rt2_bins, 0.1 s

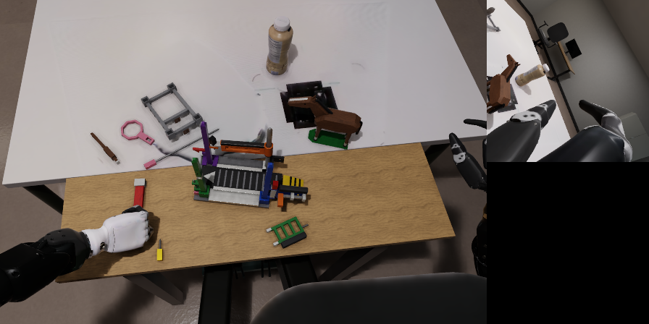R 428 -340 317, 85 53 -2, 25 -37 89, 26, tips -1 92 171, -1 139 178, -14 100 120, -32 100 120, -50 102 118. L 397 299 11, 54 10 -84, 1 -99 -11, 21, tips -1 101 163, -4 141 174, 7 102 116, 26 106 115, 44 111 111. Camera 117 64 872, 44 -3 -90, -8 -100 0

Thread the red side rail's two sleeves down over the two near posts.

0 128 128 128 128 128 128 178 128 128 128 128 128 128 128 128 128 128 128 128 128 128 128 128 128 135 128 128 128 255 128 128 128 128 128 128 128 128 128 128 128 128 128 128 128
